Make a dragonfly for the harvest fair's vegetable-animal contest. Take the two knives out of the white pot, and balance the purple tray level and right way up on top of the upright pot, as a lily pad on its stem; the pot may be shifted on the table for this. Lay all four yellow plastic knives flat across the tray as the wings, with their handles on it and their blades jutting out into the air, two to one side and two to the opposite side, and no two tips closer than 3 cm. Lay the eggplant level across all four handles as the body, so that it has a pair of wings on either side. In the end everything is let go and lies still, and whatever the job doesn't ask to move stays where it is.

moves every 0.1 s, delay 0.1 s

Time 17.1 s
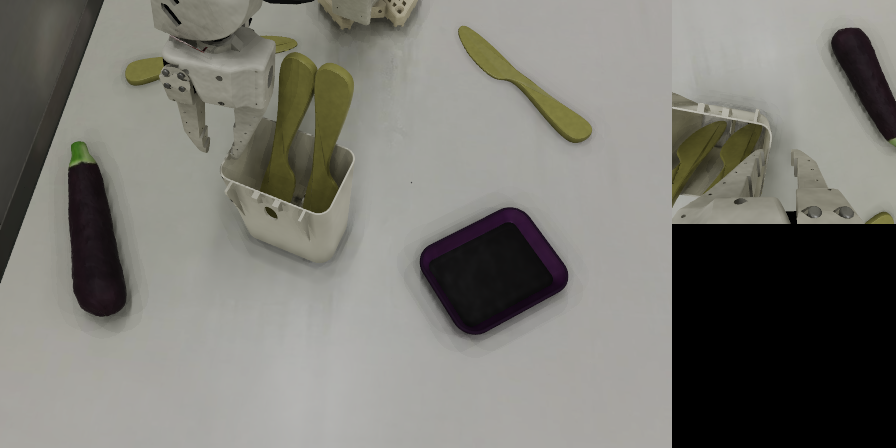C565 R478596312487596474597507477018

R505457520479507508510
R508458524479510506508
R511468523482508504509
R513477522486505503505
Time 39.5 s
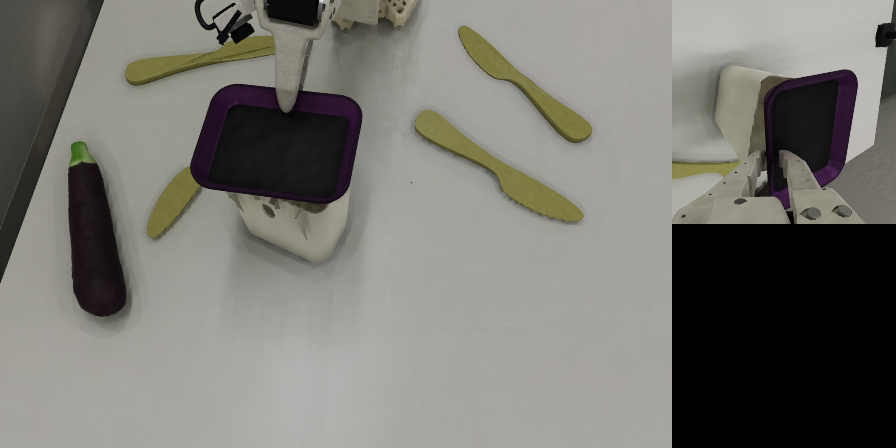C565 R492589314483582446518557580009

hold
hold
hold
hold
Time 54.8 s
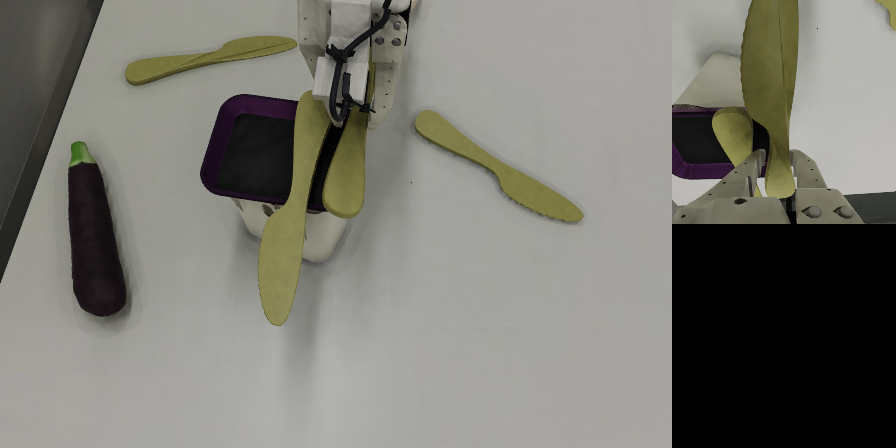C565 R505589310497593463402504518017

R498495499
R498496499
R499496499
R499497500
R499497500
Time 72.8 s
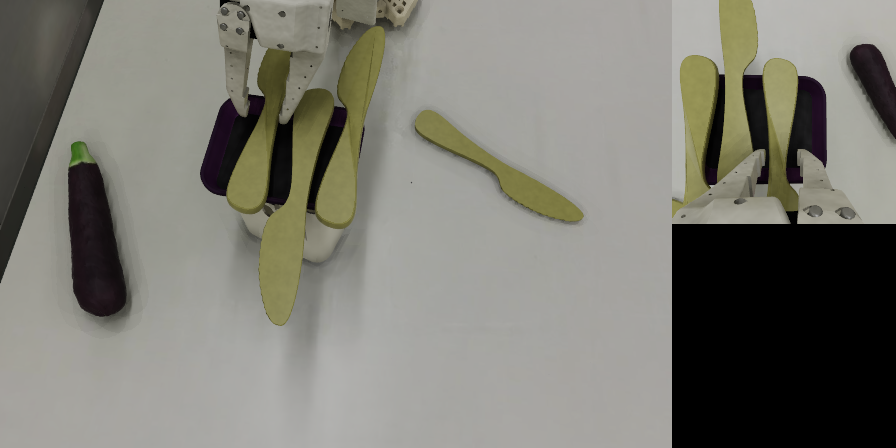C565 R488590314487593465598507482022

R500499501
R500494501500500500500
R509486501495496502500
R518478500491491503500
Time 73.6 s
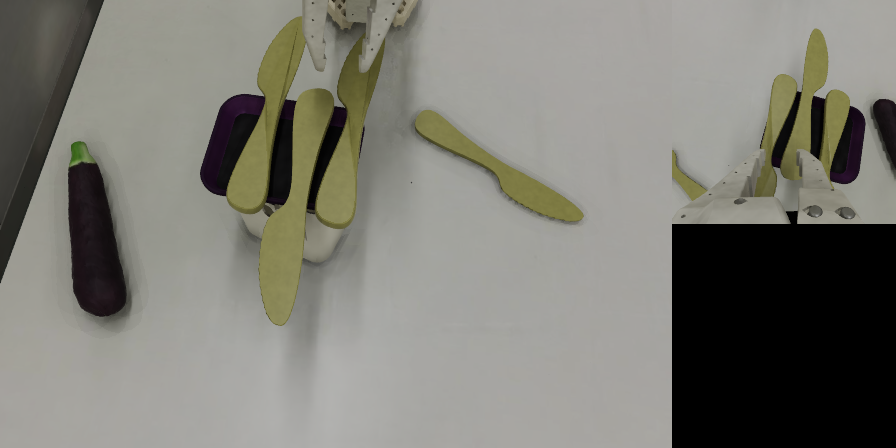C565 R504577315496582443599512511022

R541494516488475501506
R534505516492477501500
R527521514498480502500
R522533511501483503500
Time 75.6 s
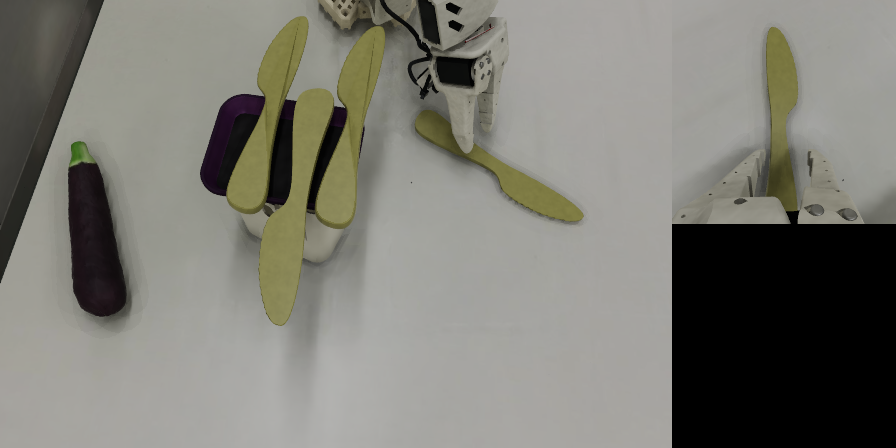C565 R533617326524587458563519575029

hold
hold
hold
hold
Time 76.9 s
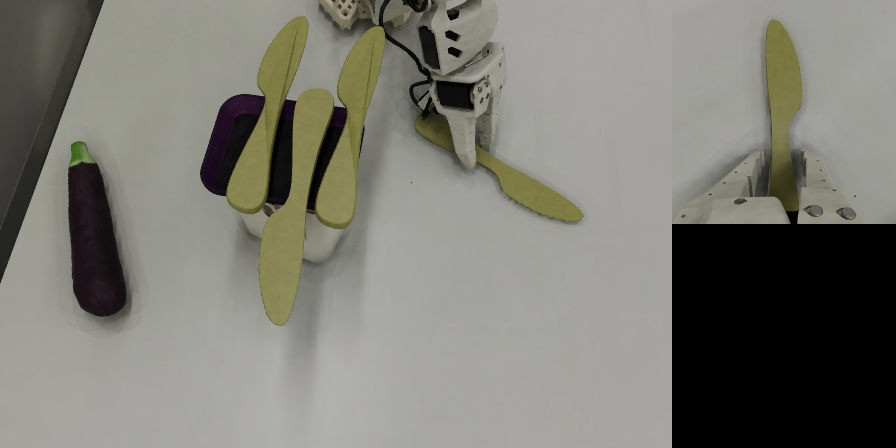C565 R534623325525586456564519575021

R499501500501501500483
R499501500502501501483
R499500500502501501483
R499492500
R499486499
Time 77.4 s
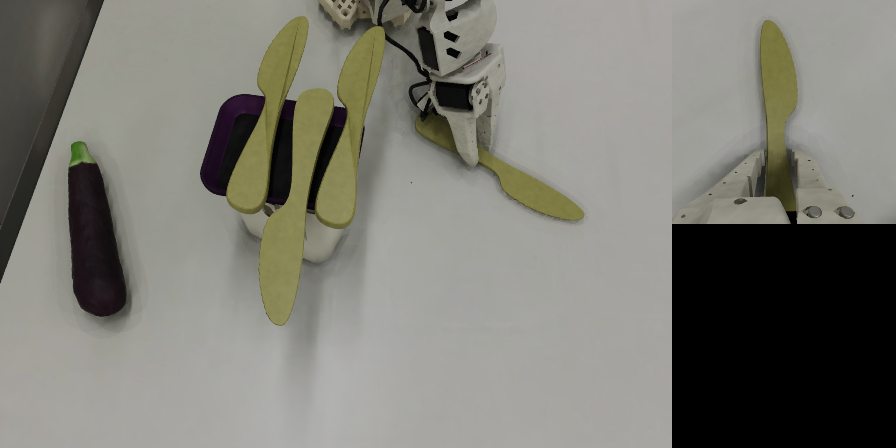C565 R534623325524587457564519575018

R501472496500503498490
R501461495500506497490
R502448494498508495490
R500441496499510495490
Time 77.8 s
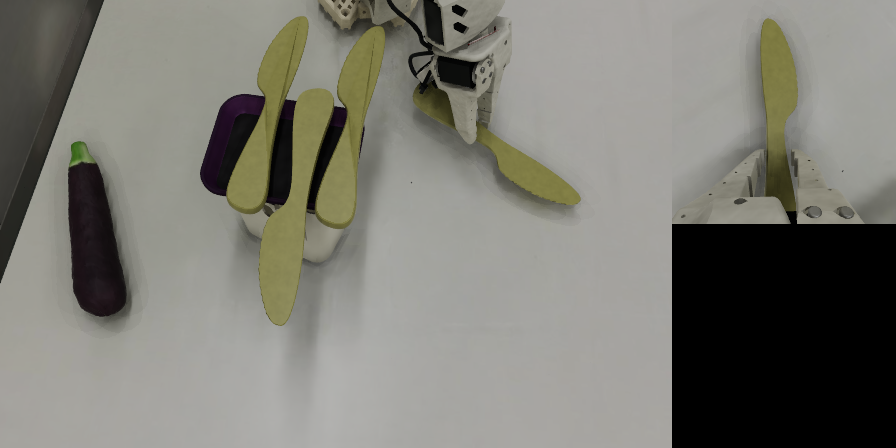C565 R533614327519592465567514573018

R495442492499514494490
R490448489498516495490
R481457485497519496490
R473464481496522496490
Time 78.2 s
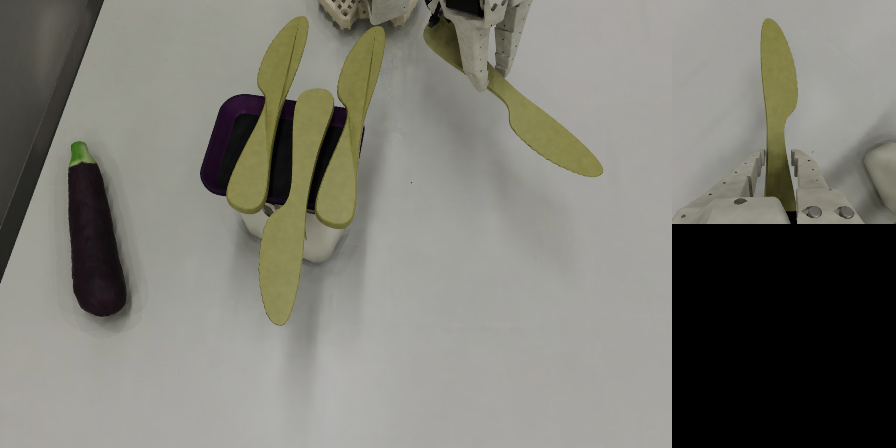C565 R529593323517591462580509559018

R462473479494525497490
R454479478492527498490
R450485481493526500490
R449488483493524501490
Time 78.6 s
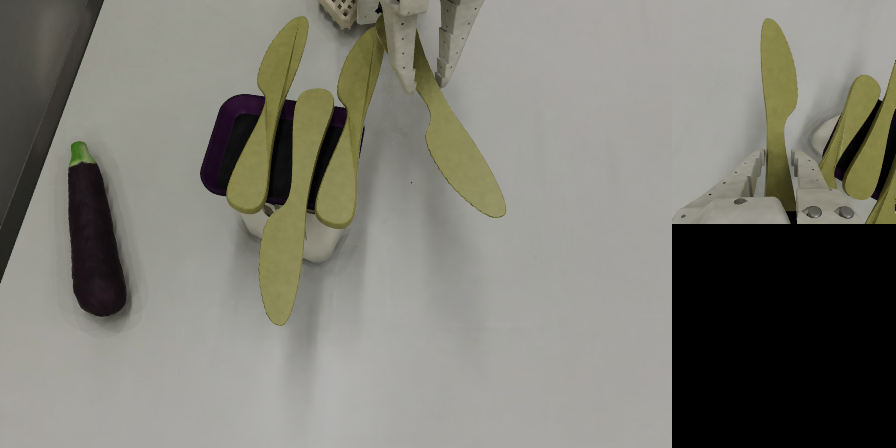C565 R513585315504588453596509526018

R450493487495522502490
R452496489497519502490
R456500490499515502490
R460502491501513502490
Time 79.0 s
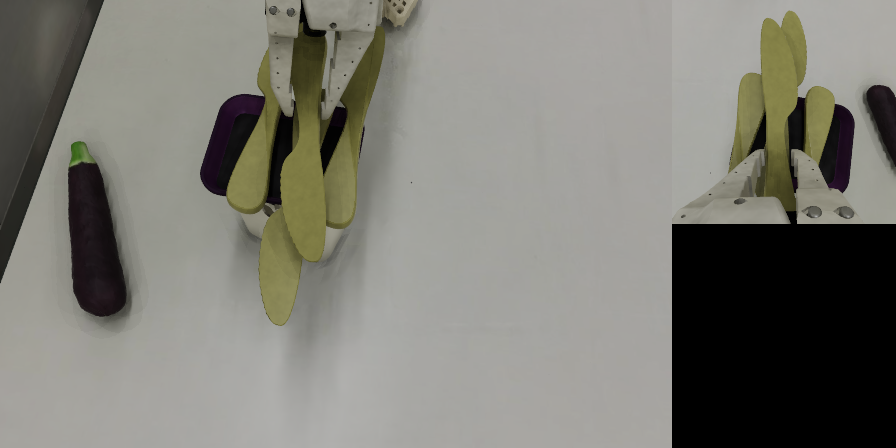C565 R493585310488588454599511496018

R466502493501510501490
R472502495501507501490
R481499497500505501490
R488498499499503501490
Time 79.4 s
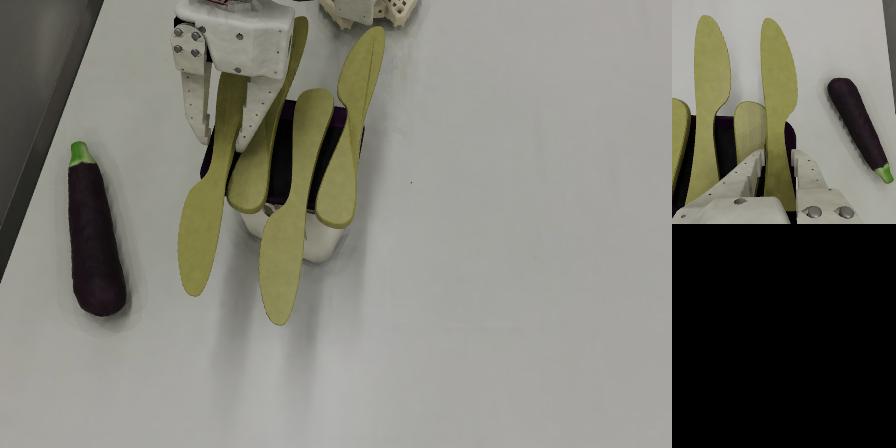C565 R480588307482590460598512483018

R494495500
R497494501
R499493500
R500493500
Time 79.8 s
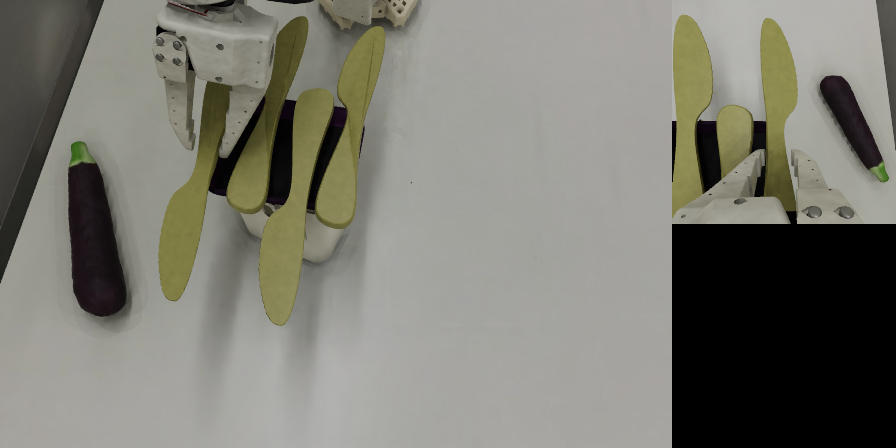C565 R478589306481590461597512481018

R499493501
R499493501
R500495500
R500497500
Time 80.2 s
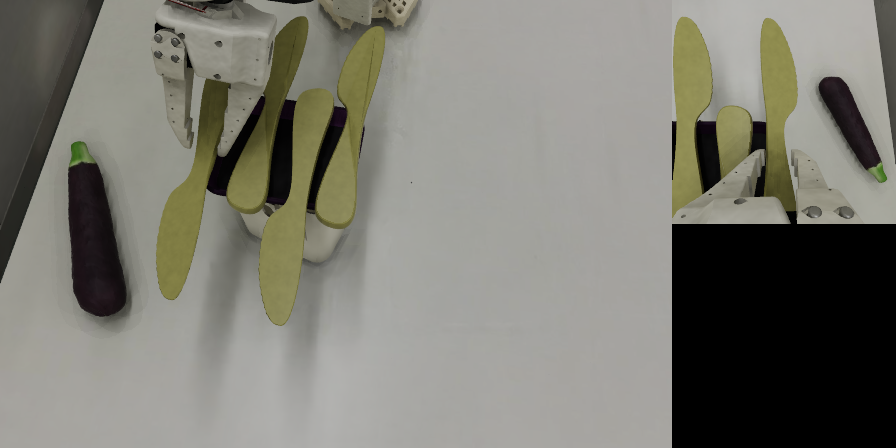C565 R477588306481590460597512481018

R500498501
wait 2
R500501500
R500501499499500500490
R500504500497501501490
R501506500496502501490
R504509501499501499490
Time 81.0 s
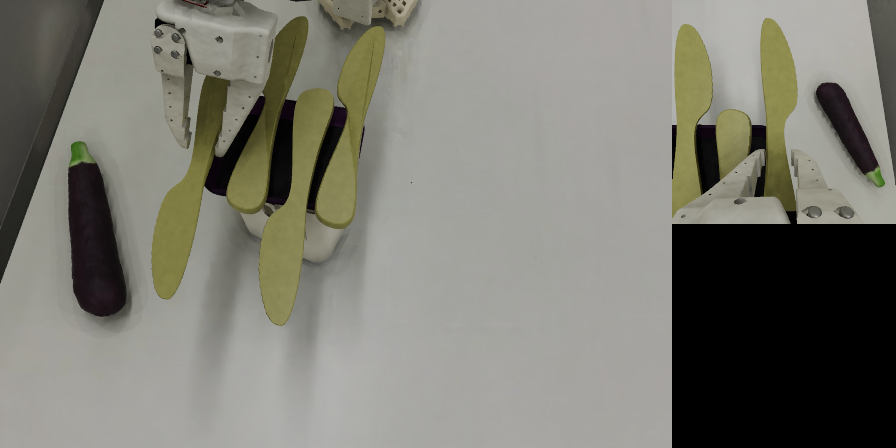C565 R477588306479588457597513481018

R506508500499499500490
R505506499
R504504500
R503503499
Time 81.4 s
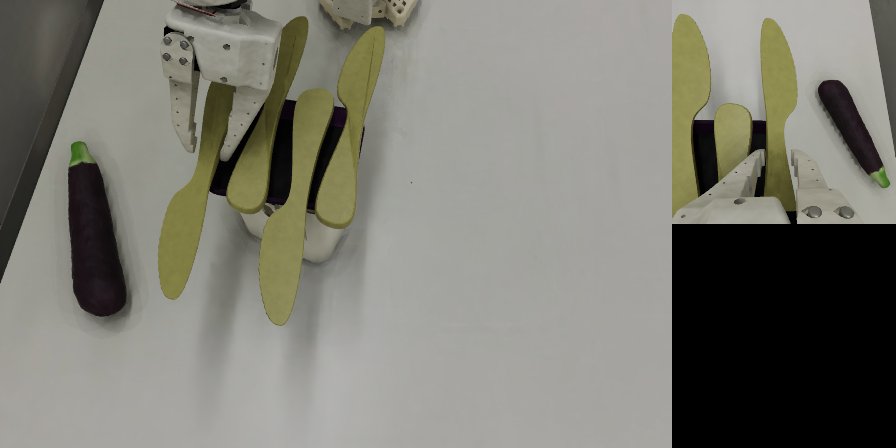C565 R478591307479587456597514481018

R503502499
R503502500500500500514
R502502500500500500508
R502501499500500499505
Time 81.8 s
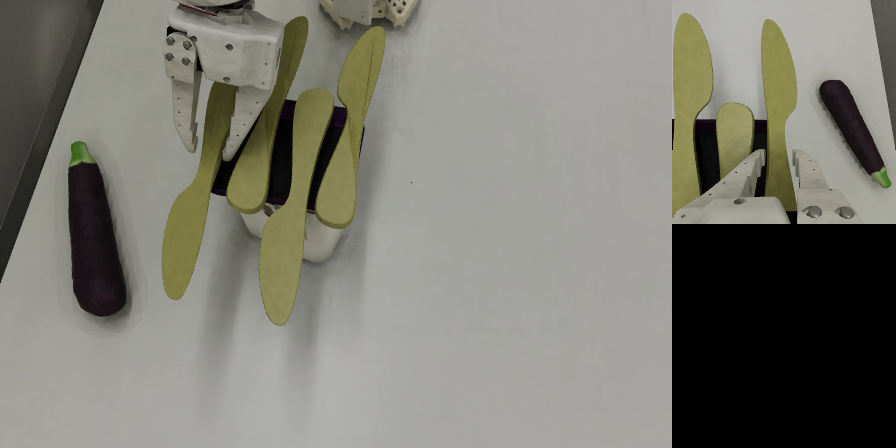C565 R478591307479587455597514481022

R501501500
R500494501
R498486501501500500500
R494485501500500501511
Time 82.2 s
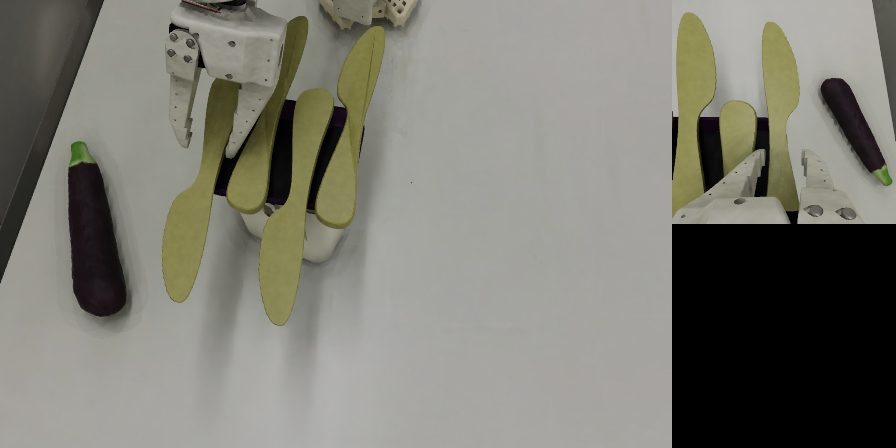C565 R478589307479587456597513481025

R491491502500500502511
R488495502500499503518
R485498502500499504513
R482500501500499505515
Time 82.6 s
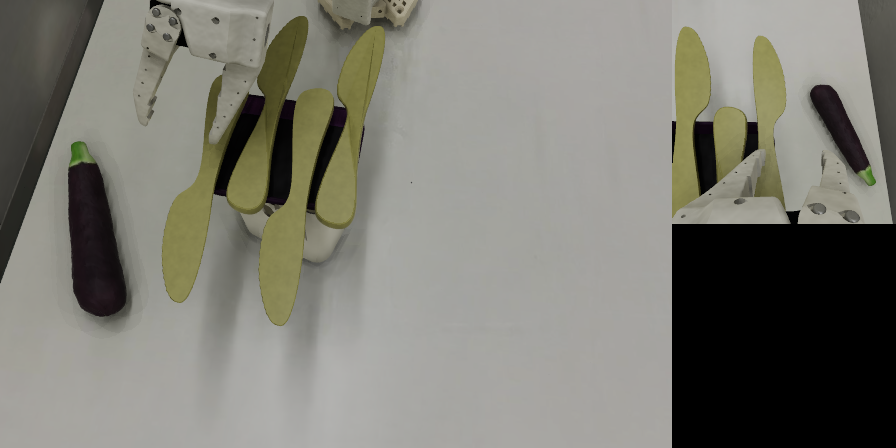C565 R476586307477587456597516481041

R479500499499499506509
R475502497498499507507
R473504496498499508500
R472509497499498509500
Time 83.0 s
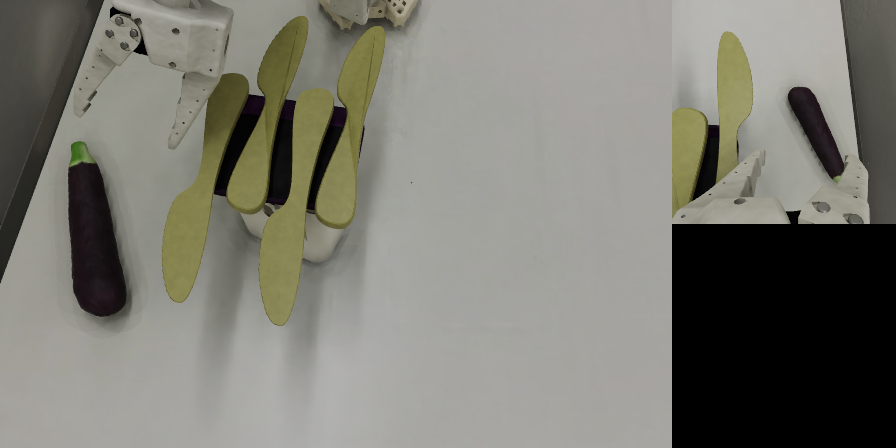C565 R468588307472585456596523483054

R473513499501496509500
R477520501505493508500
R480530503509491507500
R485537504511489506500
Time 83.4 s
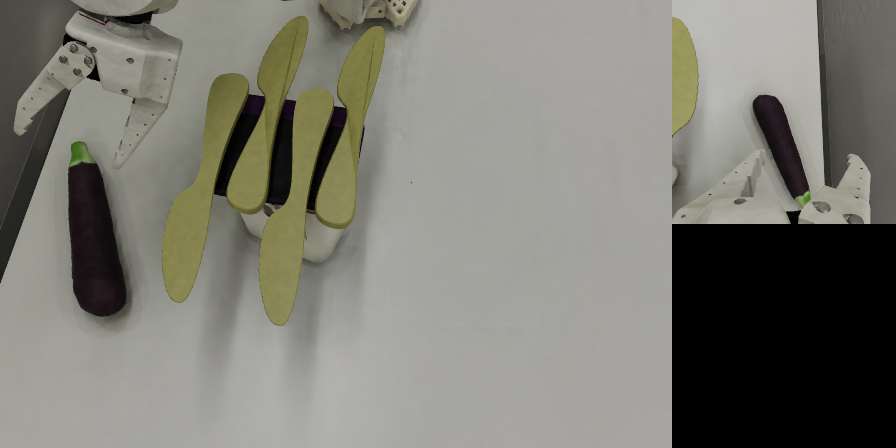C565 R457592306463580453593537491055

R489542505513486505500
R492541506514486503500
R494539506512487502500
R496528504508490502500
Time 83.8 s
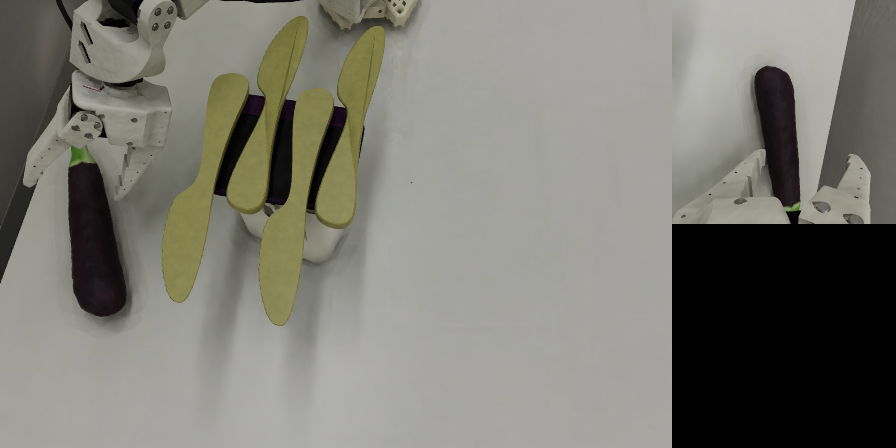C565 R453607306465585460588544516055

R498519504506494500500
R497508503503497500500
R498504502
R498500501
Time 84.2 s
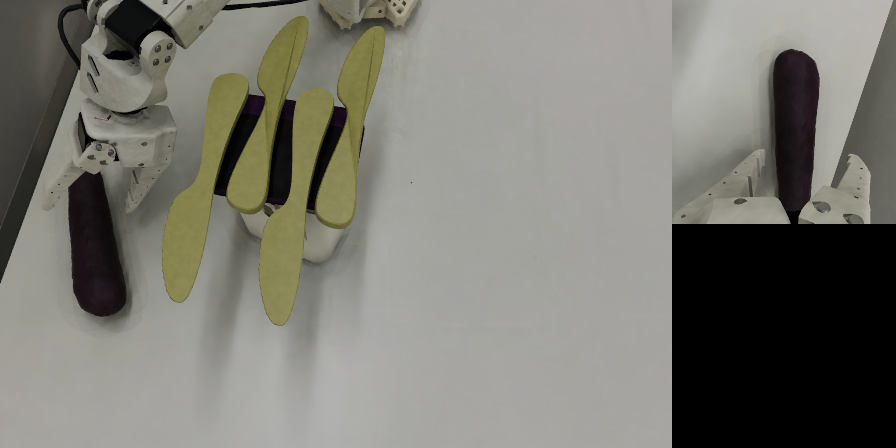C565 R453614307468587463587543526055

R498500501
R498500501
R498501501
R498500501
hold
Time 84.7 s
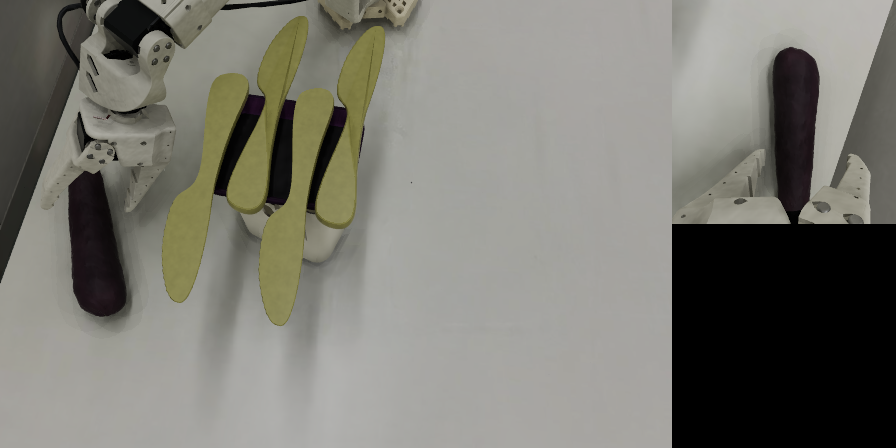C565 R453614308468587464587543526055

hold
hold
R499502499499500500500
R497503497499500501500
R495508495498500502500
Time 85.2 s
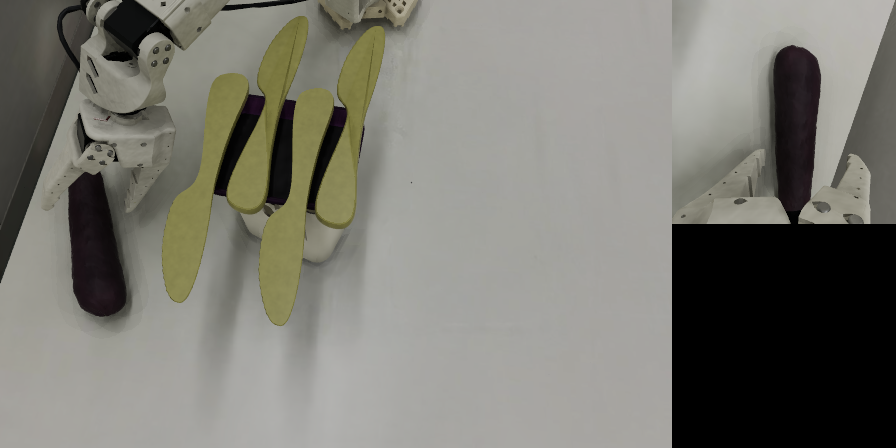C565 R452615308468588464587542526055

R493511493497500503500
R492511492498500503500
R491511491498500503500
R492506494498500502486
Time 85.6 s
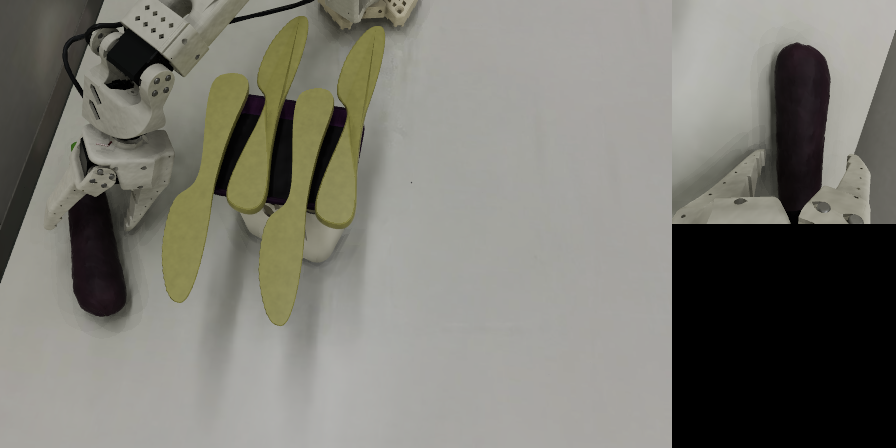C565 R450621306467587463586544526055

R494500497500500501486
R497498498500500500460
R499498499500501500460
R500499500500501500467
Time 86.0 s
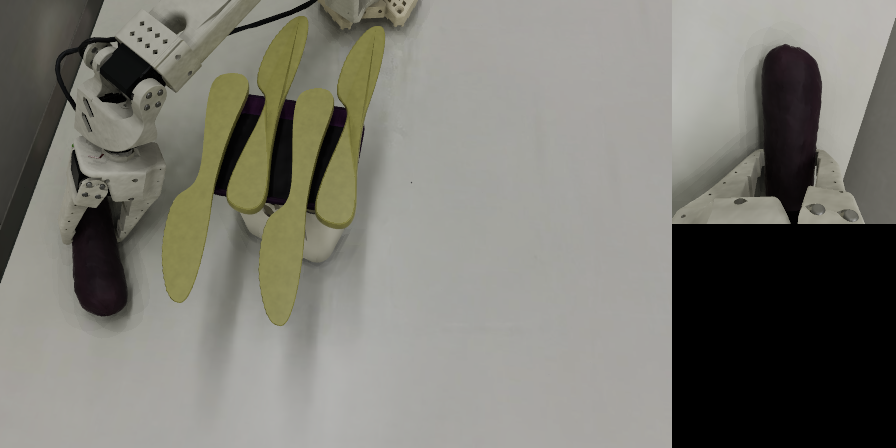C565 R448622304465586462585546526034

R500499500500500500468
R500498500500500500468
hold
R499499500503492504490
R499499500505485508490
R499501501508481509490
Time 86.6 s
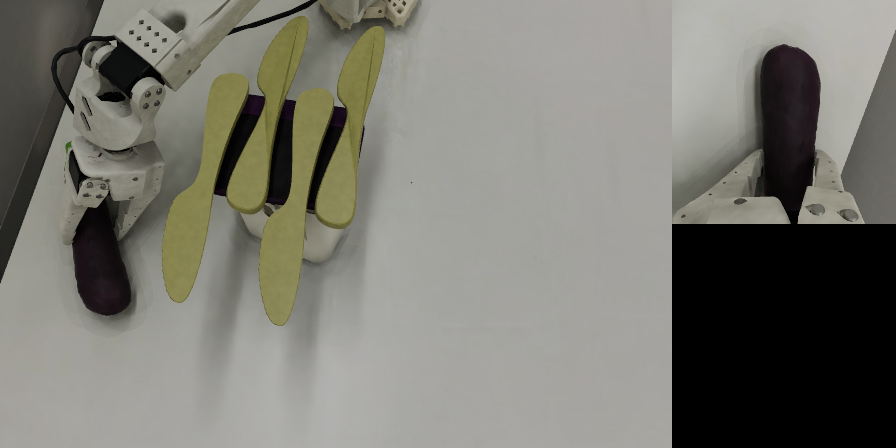C565 R448621304465585462581548534033

R499501501509478511490
R500496501507484507490
R500491502505491503490
R502481503502496502490
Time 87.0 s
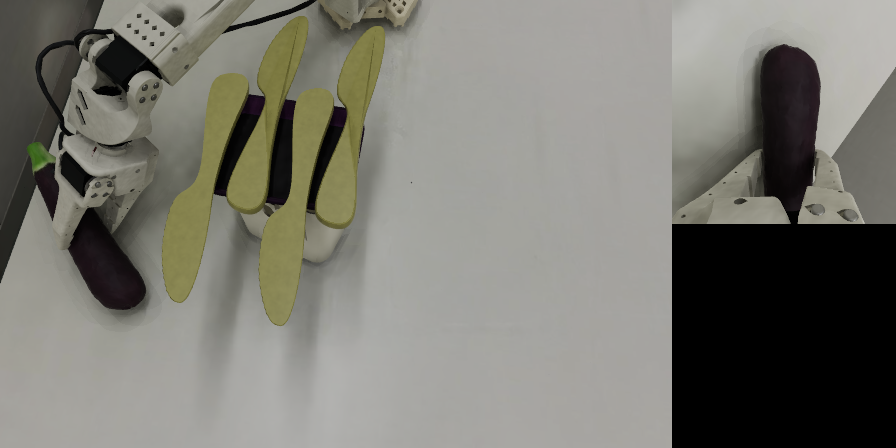C565 R448619304464585461562553557033

R503473504
R505460506497500503490
R506455508495500505490
R507451509494500506490
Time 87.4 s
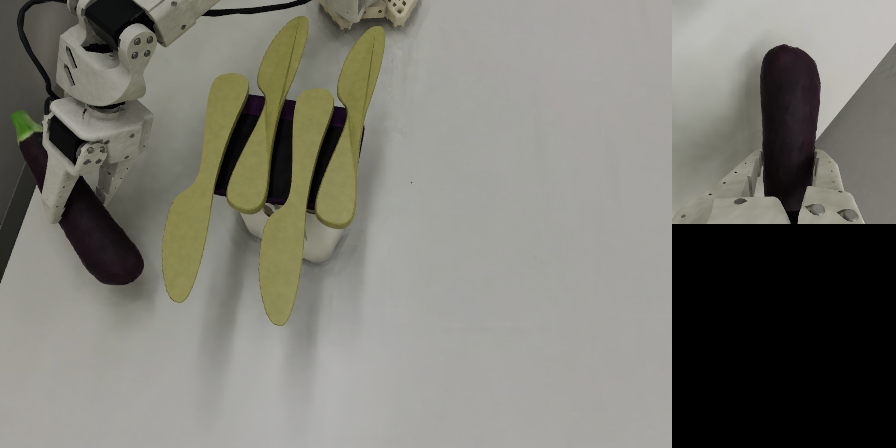C565 R449608306462583460560555558033

R508450509494500506490
R510456508495499505490
R512461505496497504490
R513467503497496504490
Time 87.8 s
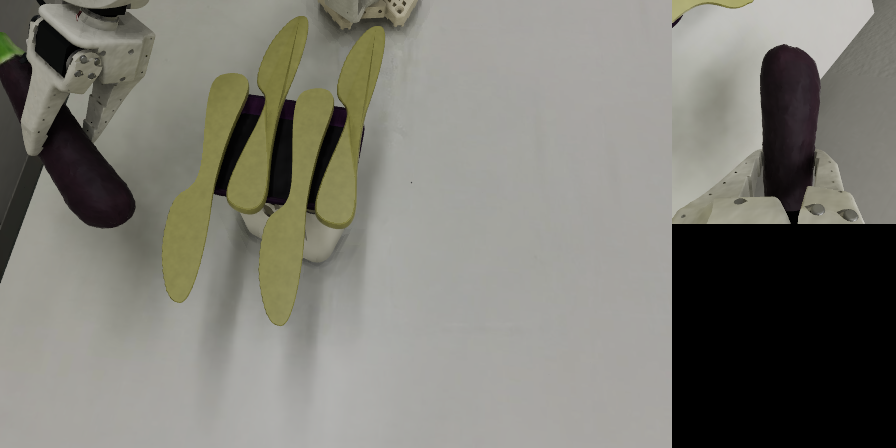C565 R453591310459580456557560555033

R513472502498496504490
R515482502501494502490
R516488500501493501490
R521494499503492499490
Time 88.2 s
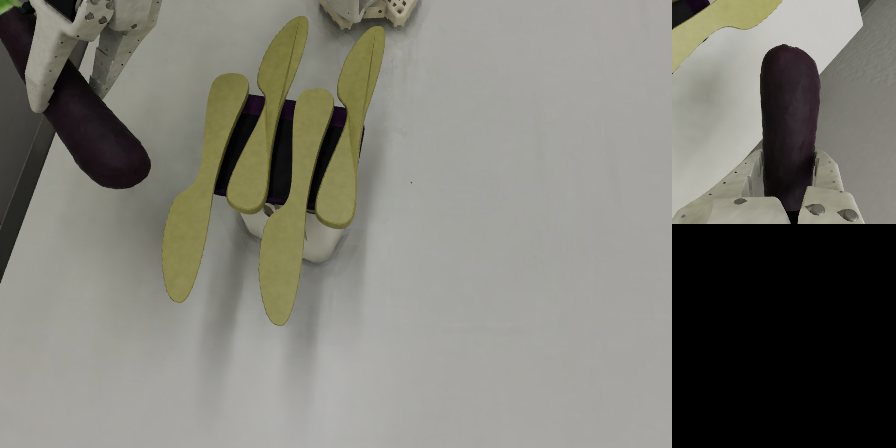C565 R458583312460580455554560559033

R526496498504490498490
R533498497505487498490
R537501497506485498490
R543504498507483497490
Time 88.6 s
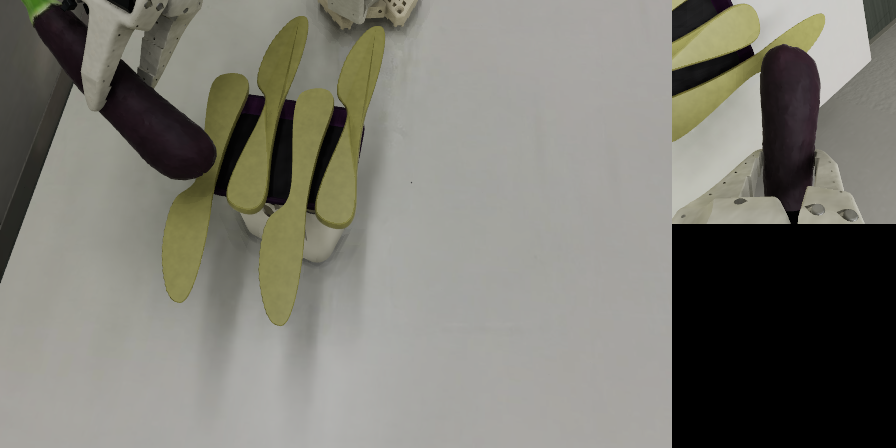C565 R469581310468583454545556569033

R547505500508482496490
R542504503507483497490
R535504504506485498490
R524503504504490499490
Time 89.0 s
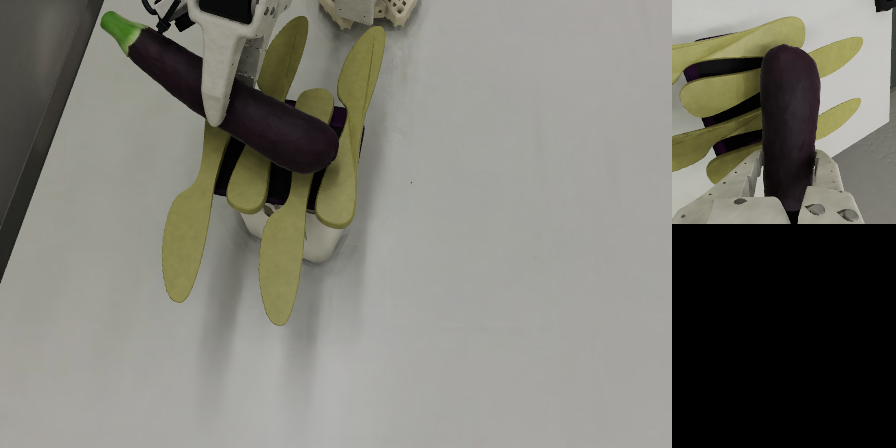C565 R486582310483588456530547583033

R516503504503494499490
R508502503502497500490
R503501502
R502501501
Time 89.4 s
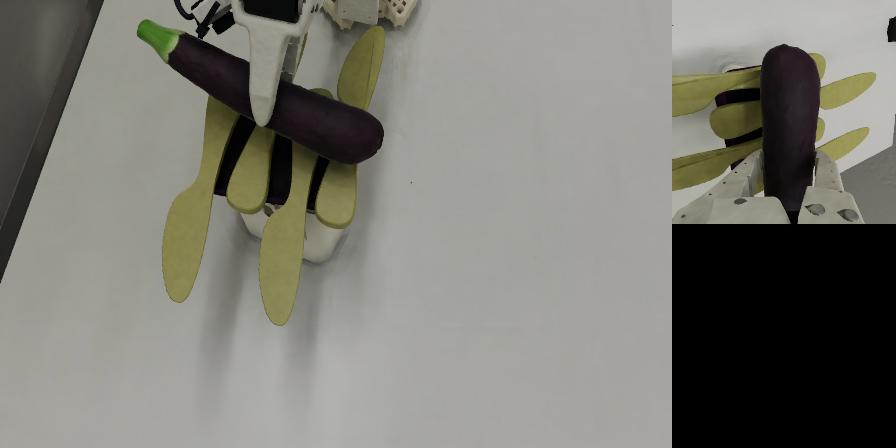C565 R491583311487590458524544586033

R502501501
R502501501
R502501501
hold
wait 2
